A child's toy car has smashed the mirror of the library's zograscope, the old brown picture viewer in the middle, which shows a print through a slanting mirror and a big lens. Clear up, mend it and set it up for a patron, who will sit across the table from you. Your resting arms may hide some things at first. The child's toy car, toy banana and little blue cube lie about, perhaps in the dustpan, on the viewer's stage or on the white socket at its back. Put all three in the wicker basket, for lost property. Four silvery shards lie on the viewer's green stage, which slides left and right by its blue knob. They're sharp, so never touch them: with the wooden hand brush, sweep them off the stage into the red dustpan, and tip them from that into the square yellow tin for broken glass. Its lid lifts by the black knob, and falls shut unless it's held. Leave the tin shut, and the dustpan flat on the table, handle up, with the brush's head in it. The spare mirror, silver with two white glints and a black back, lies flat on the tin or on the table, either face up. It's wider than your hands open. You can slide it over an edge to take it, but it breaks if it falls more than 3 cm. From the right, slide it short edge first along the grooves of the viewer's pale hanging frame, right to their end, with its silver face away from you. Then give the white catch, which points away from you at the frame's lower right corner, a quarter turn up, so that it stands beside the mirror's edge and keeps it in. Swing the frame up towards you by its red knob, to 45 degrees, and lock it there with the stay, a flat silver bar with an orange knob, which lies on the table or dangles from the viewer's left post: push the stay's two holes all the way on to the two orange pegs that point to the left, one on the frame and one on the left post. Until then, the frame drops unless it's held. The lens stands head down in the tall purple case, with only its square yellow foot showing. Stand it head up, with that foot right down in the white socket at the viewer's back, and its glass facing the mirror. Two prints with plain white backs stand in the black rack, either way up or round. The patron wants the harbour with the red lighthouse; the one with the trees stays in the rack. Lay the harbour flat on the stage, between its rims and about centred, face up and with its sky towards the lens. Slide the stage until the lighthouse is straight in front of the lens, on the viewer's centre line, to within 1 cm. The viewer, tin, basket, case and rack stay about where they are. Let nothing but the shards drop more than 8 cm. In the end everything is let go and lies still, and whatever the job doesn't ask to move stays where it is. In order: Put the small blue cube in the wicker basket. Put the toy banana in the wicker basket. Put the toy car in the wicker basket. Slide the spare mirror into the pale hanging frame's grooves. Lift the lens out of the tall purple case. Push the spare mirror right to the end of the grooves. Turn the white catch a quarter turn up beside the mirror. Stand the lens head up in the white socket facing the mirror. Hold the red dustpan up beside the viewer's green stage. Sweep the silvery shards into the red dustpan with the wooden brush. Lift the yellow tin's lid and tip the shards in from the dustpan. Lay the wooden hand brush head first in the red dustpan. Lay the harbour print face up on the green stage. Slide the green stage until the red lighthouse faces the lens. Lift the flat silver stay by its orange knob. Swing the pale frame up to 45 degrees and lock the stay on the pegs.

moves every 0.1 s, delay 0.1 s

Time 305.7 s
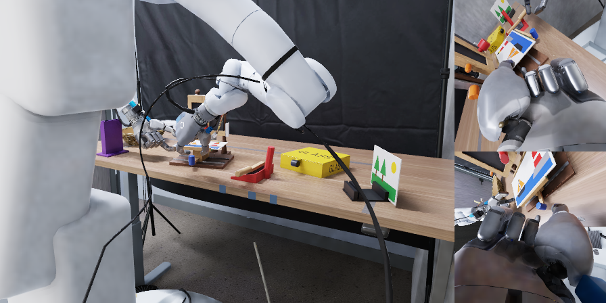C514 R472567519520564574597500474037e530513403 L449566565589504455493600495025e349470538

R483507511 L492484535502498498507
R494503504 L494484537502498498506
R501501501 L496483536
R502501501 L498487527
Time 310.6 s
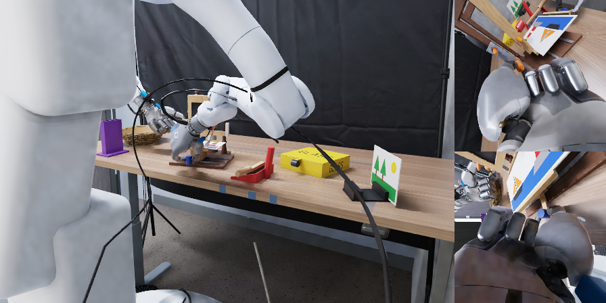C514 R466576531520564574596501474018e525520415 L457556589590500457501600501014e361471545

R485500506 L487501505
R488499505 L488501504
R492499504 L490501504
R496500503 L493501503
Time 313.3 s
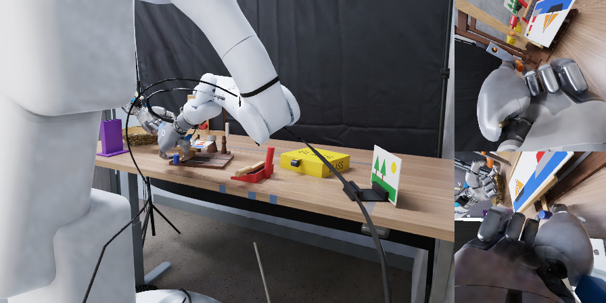C514 R456573533520563575596501474037e519523418 L448555594589500455514595527014e351472539

R500481488509505509500 L499494500517500491490
R511482497510506511500 L498494499516500492490
R517479506510506511500 L497495497516500493490
R515486507507505508500 L498496498511499495490
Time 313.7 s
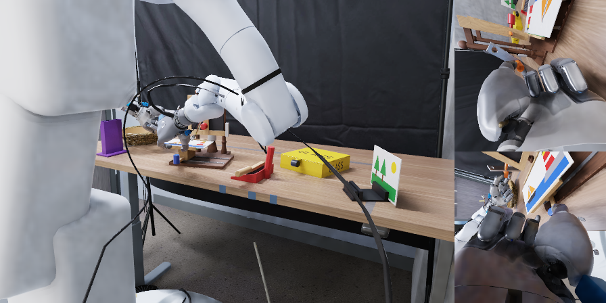C514 R457563531517555582593517469037e520521406 L448552595589501455524584549014e346474535

R516489509505504508500 L498497497509499496490
R518486514506503510500 L499495496511500496490
R523484518507504509500 L499495496511500496490
R523487519508504510500 L497495495512499495490
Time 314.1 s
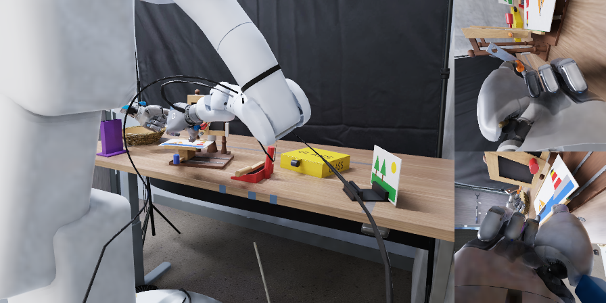C514 R464556537515548586589532466037e520520402 L447550595590503456528573562014e344476532

R522486521509504513500 L496495493514499495490
R518491516506504511500 L496498493511499496490
R517494517506504512500e494505507 L496497491512499496490
R516494521509503516500e490509512 L495495489516499495490
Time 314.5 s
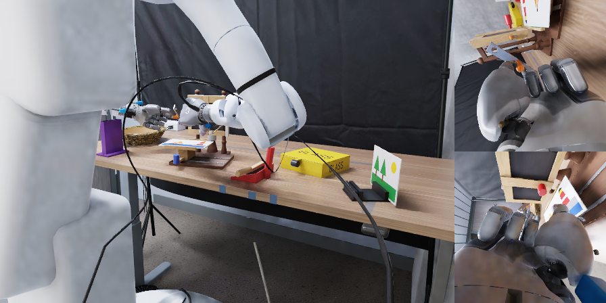C514 R472550545513540591580549467037e518522402 L446547593590505458532558575014e342478530

R515500525509503517500 L494495486518499494490
R510506525508504517500 L493497484518499495490
R503506515505502511500 L494497482518498496490
R499505505501500504500 L495497482517498496490
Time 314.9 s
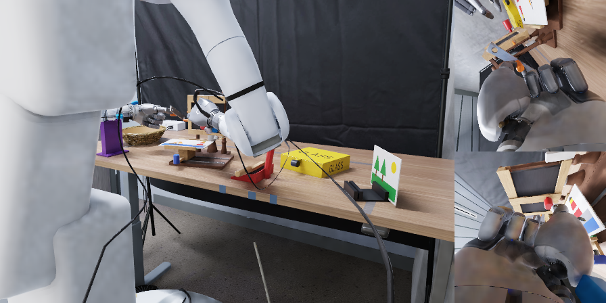C514 R477549554509531595565571471037e512526408 L444544587592511462534530589014e342482528

L497499488510499497490
L499499491509499498490
L500496491511499498490
L501496491511499498490
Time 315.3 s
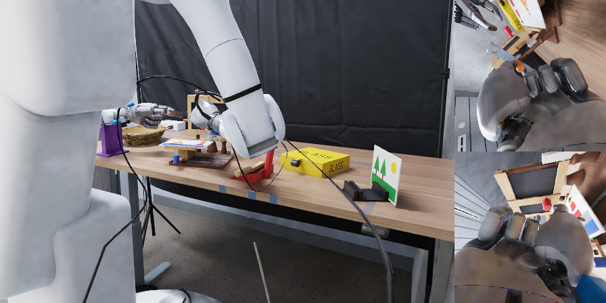C514 R477549554509531595565571471037e511527409 L443543582592514464533516593014e342485527

L501498495507499499490
L503498497506499499490
L505497497507499499490
L506497496507499499490
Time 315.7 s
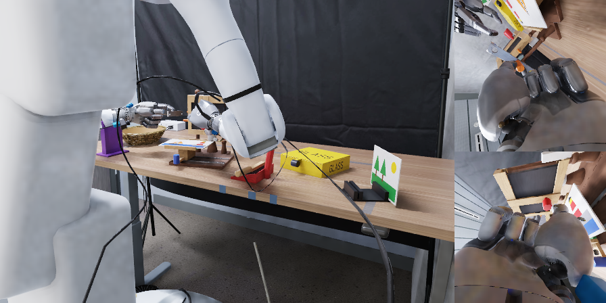C514 R477549554508531595565571471037e511527409 L444543579593517467533505594014e342486526

L506498496507499499490
L506498497506499499490
L504499499503500500490
L501499501
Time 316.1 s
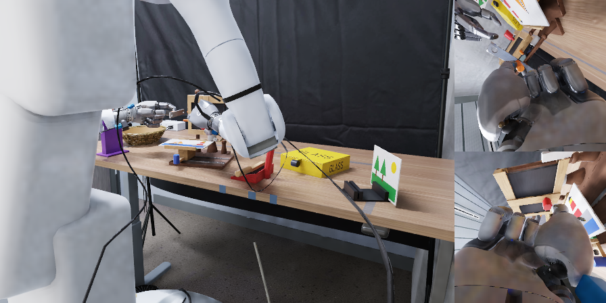C514 R477549554508531595564571471037e511527409 L446542577593519469532497595014e343487526

L501498501
L501498502
L501498501
L501498501
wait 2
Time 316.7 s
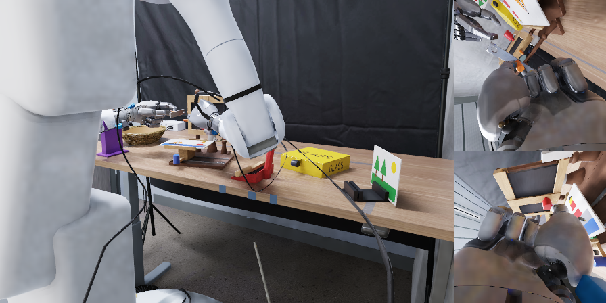C514 R477549554508531595564571471037e511527409 L446542577593519469532496595014e343487526

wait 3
R501502507
R501503512
R502504513
R502504510
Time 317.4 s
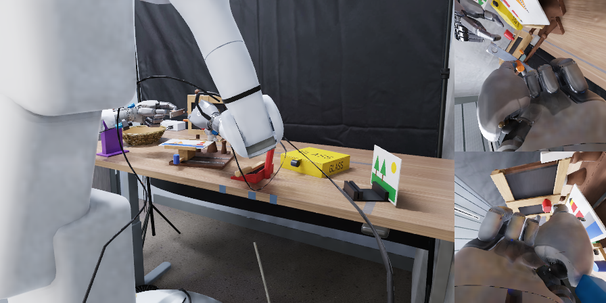C514 R477550557508531595564571471037e511527412 L446542578593519469532496595014e343487526

R502503508
R501503508
R501503508
R501503507
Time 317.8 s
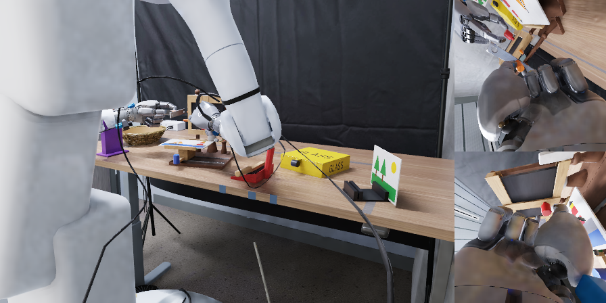C514 R477551560508531595564571471037e510528415 L446542578593519469532496595014e343487526

R502502507
R502501504500500500494
R501500502500500500494
R501500501500500499488
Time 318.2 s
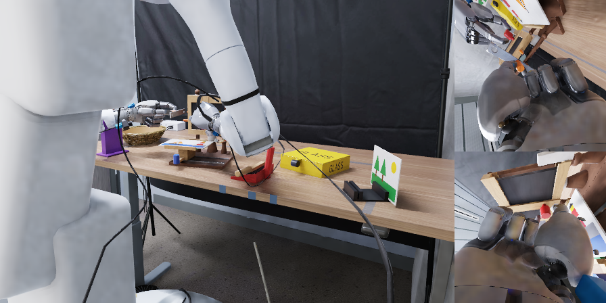C514 R477552562508531595564571471035e510528417 L446542578593519469532496595014e343487526

R501501500500500499488
R501501500500500500488
R500499500500500500489
R500499500500500500490
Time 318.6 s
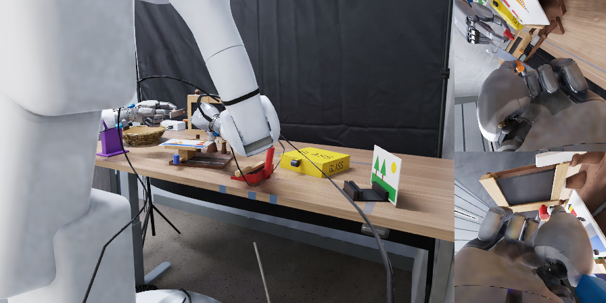C514 R477552562508532594564571471021e510528418 L446542578593519469532496595014e343487526

R500499500501500500494
R500499500501500500494
R500499500500500500494
R500499500500500500504
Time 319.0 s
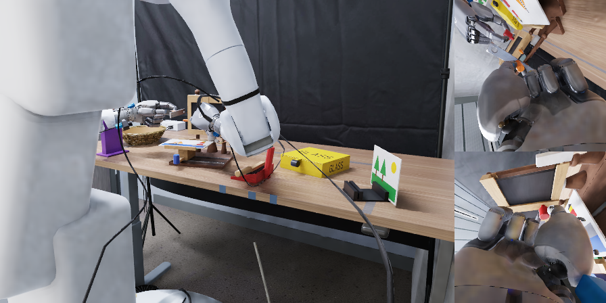C514 R477552562508532595564571471021e510528417 L446542578593519469532496595014e343487526

hold
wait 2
R499497495494500501490
R498495489488500503490
R498493486486500504490
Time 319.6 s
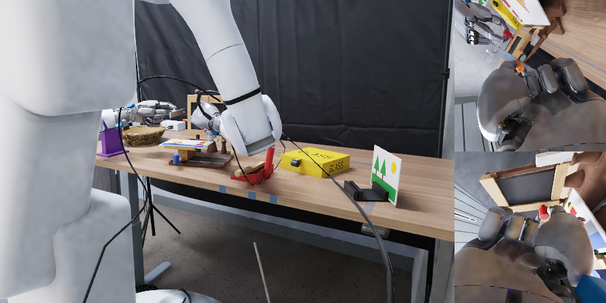C514 R477552561507537593563570467021e511527416 L446542578593519469532496595014e343487526

R498492486486500504490
R499492487486500503490
R499491487486500503490
R499490488486500503490
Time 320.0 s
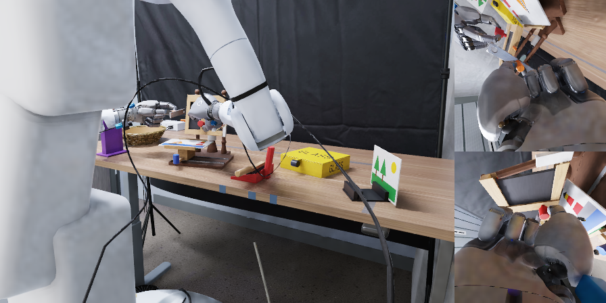C514 R475549556504556583559565453020e516525413 L446542578593519469532496595014e343487526

R499490488485500503490
R500489489485500503490
R500489490486500503490
R501490491486500503490
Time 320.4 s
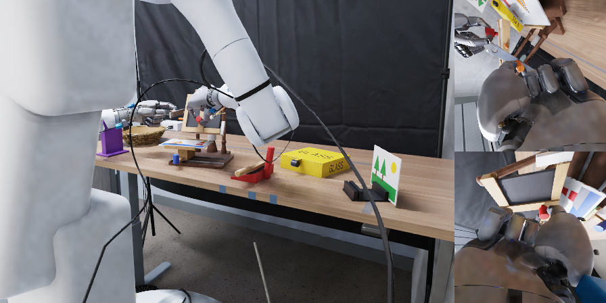C514 R474544551501572569556557440020e518524415 L446542578593519469532496595014e343487526

R501489492486500503490
R501489492485499502490
R501489493485499502490
R502495497491500501490
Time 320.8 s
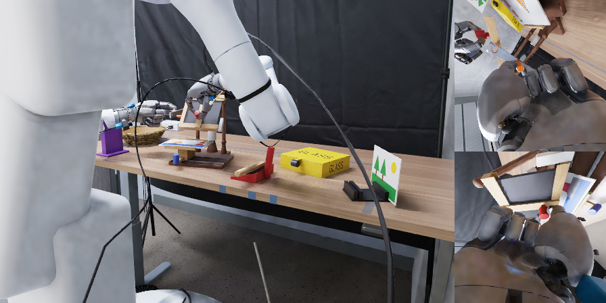C514 R473539547496585553553547429020e520523422 L446542578593519469532496595014e343487526

R503501500
R503503500
R503503500
R503503500
R502503500
R502503500
R502503500
R502504501501500499490 L502501500500499501490
R502504501 L505501499
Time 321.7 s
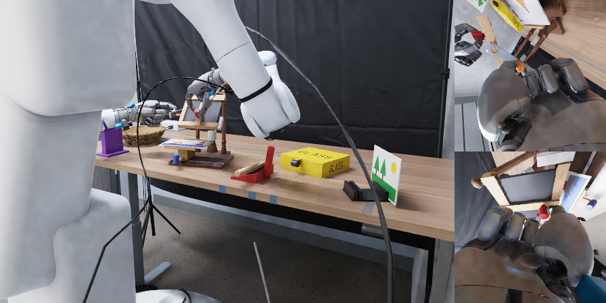C514 R473538547495587549553544428020e521522425 L446542578593520469532496595014e343487526

R502504501502500499490 L507500498501500502490
R502504501503500499490 L507500498501500503490
R502503500 L504499500
R502501499 L501498499
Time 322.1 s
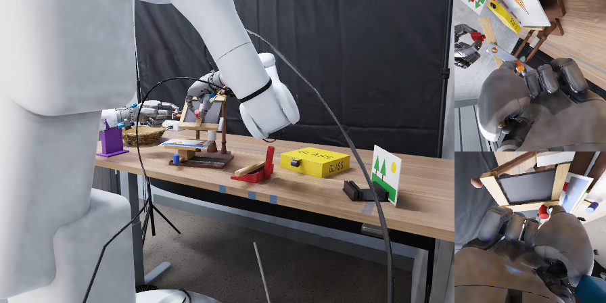C514 R473539547496586552554545429020e520522424 L448543577593523470531497595014e342486526

R502501499
R502501499
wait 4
L501501500
L502501501501499499490
L503501500
